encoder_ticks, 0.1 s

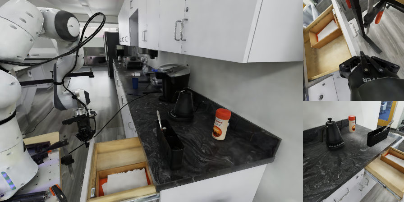R joints 38 42 10 -130 -41 136 40, 263 228 134, -4 -55 -83, -73 59 -36, 0. Camera 202 -582 710, 49 79 -37, 85 -53 2
2481,2522,2158,563,1580,3595,2503,0

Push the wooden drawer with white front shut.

2524,2552,2100,610,1504,3584,2537,0
